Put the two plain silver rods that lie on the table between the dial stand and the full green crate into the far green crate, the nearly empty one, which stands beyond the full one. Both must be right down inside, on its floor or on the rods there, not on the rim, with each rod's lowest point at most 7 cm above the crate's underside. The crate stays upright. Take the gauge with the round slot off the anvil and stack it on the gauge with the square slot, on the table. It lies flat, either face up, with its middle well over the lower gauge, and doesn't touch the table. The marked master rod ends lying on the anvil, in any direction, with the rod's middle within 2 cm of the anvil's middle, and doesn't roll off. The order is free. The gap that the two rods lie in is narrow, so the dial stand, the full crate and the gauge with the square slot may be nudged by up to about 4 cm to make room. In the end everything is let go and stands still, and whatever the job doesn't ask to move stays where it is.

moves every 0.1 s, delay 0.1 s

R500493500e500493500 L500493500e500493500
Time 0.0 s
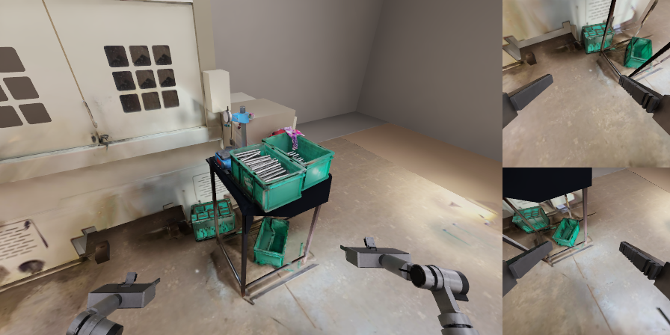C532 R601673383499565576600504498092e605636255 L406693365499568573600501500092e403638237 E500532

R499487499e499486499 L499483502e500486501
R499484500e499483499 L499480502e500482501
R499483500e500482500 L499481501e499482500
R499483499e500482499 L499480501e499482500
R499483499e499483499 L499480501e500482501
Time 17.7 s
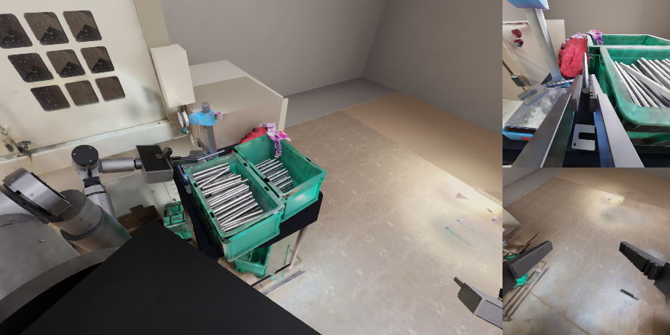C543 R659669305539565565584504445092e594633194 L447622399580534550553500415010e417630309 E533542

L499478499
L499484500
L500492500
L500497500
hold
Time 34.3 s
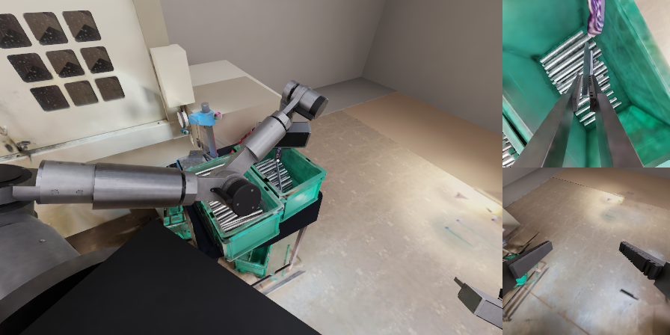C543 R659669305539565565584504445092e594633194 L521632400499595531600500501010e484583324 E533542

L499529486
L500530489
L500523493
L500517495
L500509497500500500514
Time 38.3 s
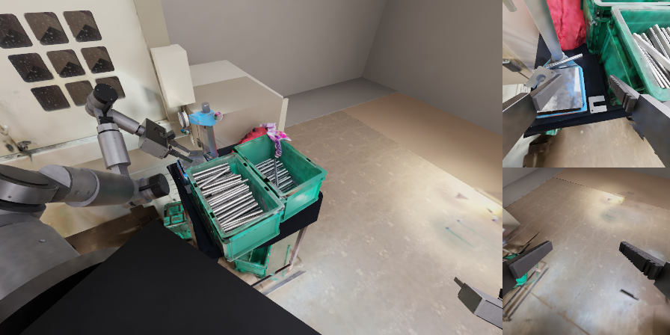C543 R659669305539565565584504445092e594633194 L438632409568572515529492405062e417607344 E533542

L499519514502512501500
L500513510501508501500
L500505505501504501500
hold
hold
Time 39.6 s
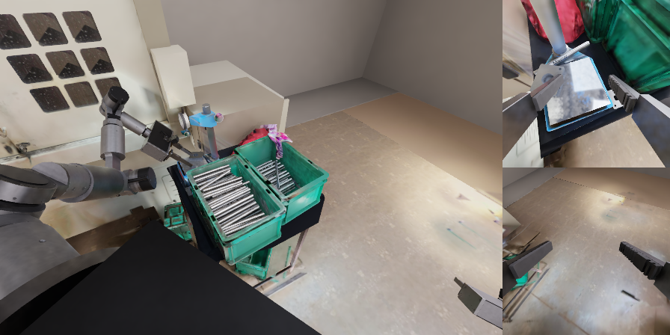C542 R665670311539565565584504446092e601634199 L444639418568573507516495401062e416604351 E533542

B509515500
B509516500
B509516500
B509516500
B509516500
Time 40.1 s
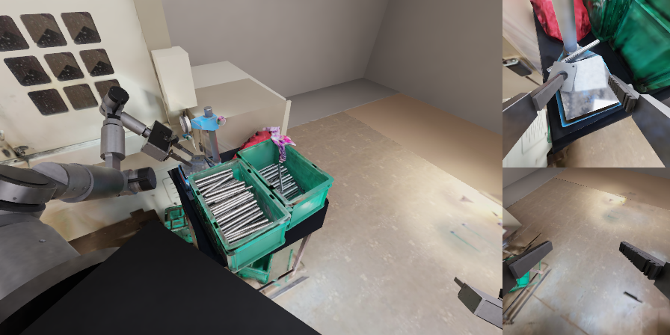C542 R663671312539565565584504446092e599635200 L442640420568573507516495401062e414605353 E533542

B509515500
B509515500
B510515500
B510515500
B510516500
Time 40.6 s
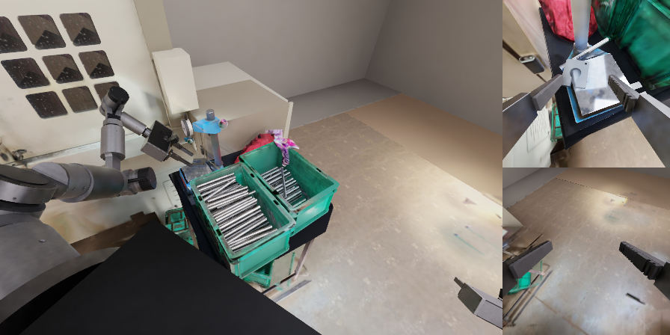C542 R658671307540565565584504445092e594635196 L438640416568573507515495401062e410605349 E533542

B507512500
B504507500
hold
hold
hold
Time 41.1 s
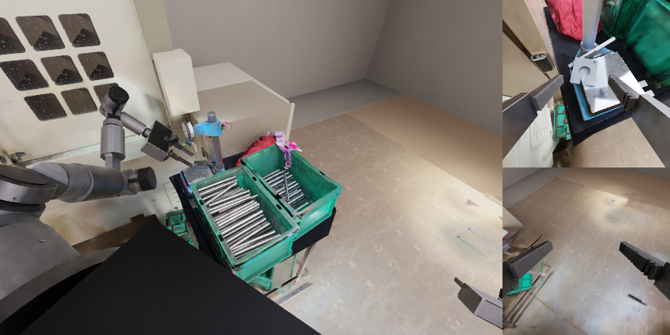C542 R659671307539565565584504445092e595635196 L439641415568573507515495401063e411606348 E533542

hold
L505504502
L509509503501499500500
L510511502502499501500
L510511501
L506509501
L502508500501499500500
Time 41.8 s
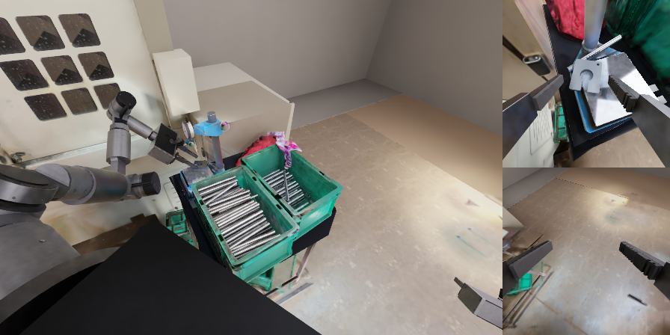C542 R659671307539565565584504445092e595635196 L443645416568573509517497401063e413608347 E533542

L500504500501499500491
L500501500500500500491
L500500500500500500482
L500499500500500500482
L500499500500500500482
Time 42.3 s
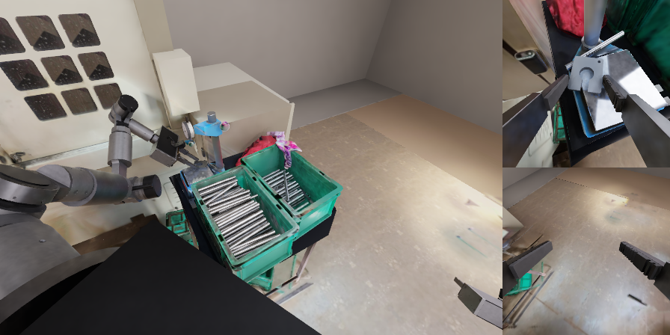C542 R659671307539565565584504445092e595635196 L443647416567573510518498402046e414609346 E533542

L500500500500500500482
L500500500500500500491
L500499500500500500491
L500499500500500500491
hold
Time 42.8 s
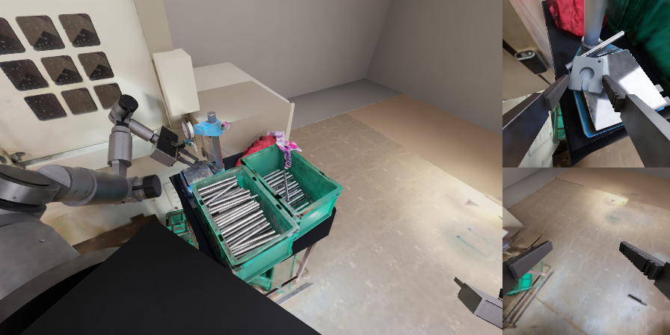C542 R659671307539565565584504445092e595635196 L443647416567573510518498402046e414610345 E533542

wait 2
L495494500
L490487499
L493486488500497500490
L498488478501494500490
L501492464502490499490
L503493453502488499490
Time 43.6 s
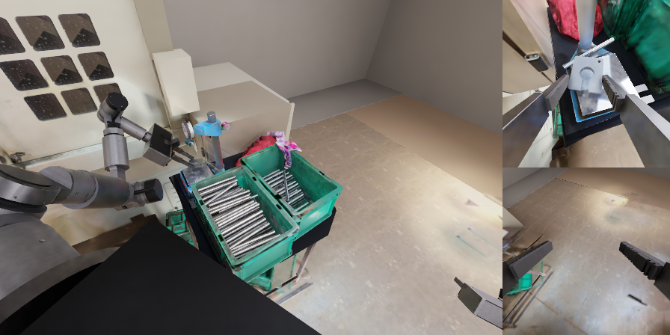C542 R659671307539565565584504445092e595635196 L440640407566573518527500404046e418615339 E533542

L504499448501488499490
L504503448501487499490
L502512450501486499490
L499519453500485500490
L498525465499486500490
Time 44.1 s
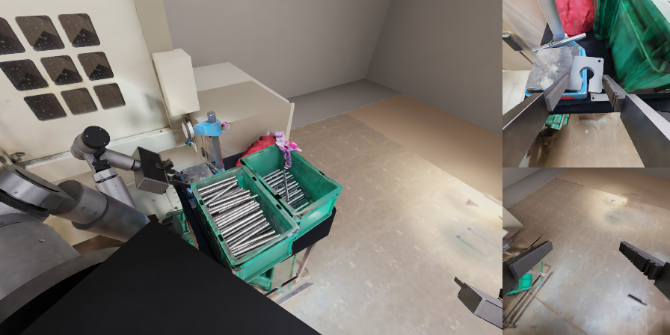C542 R659671307539565565584504445092e595635196 L441643381560571537551502414046e433629316 E533542

L498529476499488500490
L498524485499491500490
L499517492499494500490
L499509497
L500502499
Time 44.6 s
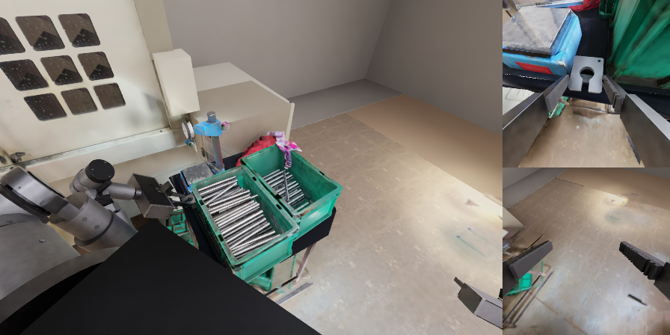C542 R659671307539565565584504445092e595635196 L441654373554572544563501423046e442633298 E533542

hold
hold
L504504504500498500490
L508507508500496500490
L509508507500495499490
L509509507500495499490
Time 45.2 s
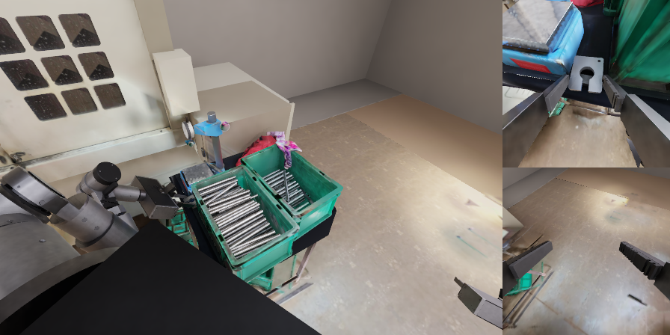C542 R659671307539565565584504445092e595635196 L443656376551571548567501426046e446632296 E533542

L506509504
L502508501
L501504500500500500514e506497500
L500500500500500500507e505497502
hold
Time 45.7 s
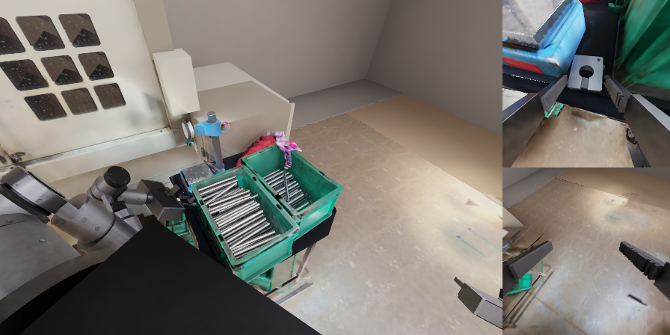C542 R659671307539565565584504445092e595635196 L444659377550571549569501428055e450631293 E533542

hold
hold
hold
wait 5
L494492497500500500491
L489485494500499500491
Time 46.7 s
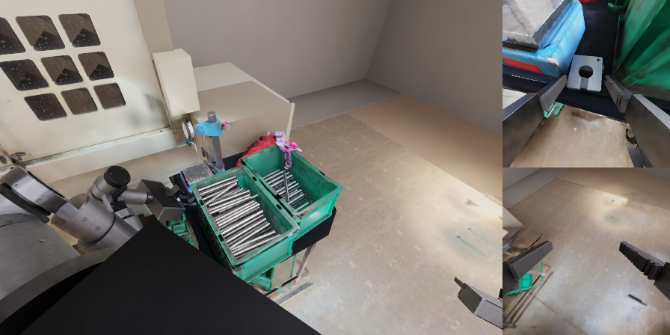C542 R659671307539565565584504445092e595635196 L444658376551571548568500427048e450631296 E533542

L492482498496495495482
L497480502491491490482
L503476509487486486482
L508473515484483483488
L515476520484482482494
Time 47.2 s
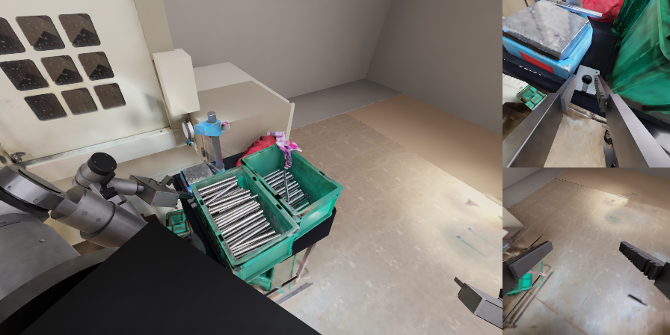C542 R659671307539565565584504445092e595635196 L443647379556570545579472446021e452626309 E533542

L521479523484481481500
L529484524484480481500e533470522
L533488526484480482500e537469513
L535494526484479482500
L536499525484479482500
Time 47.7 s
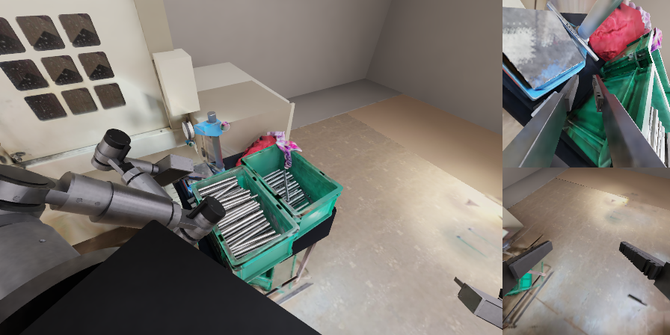C542 R659671307539565565584504445092e595635196 L458640392561564547575434493020e466613320 E533542

L531505520485480484500
L524509518486480486500
L515511513488483488500
L507511509491486491500
L503509506494490494500
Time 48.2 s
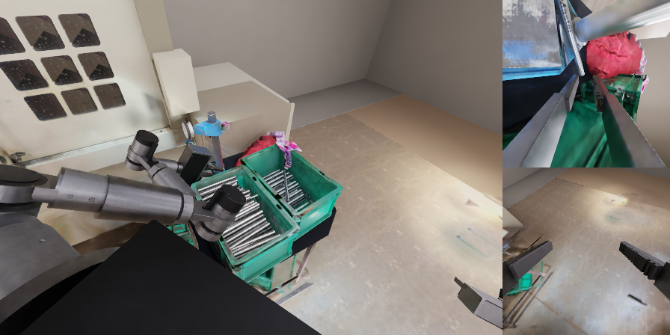C542 R659671307539565565584504445092e595635196 L469645401559561553551421535020e478603317 E533542

L502506504496494496500
L500503502498497498500
hold
hold
hold
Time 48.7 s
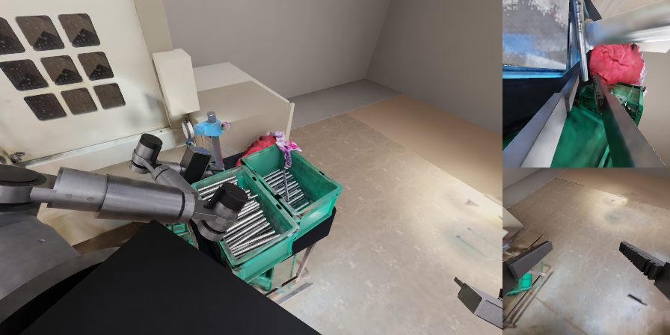C542 R659671307539565565584504445092e595635196 L469647402558561554546421540020e479602317 E533542

L505505503500500499500
L509511506500500498500
L508510506
L506508506
L503504503500500500493
L501500500500500500493
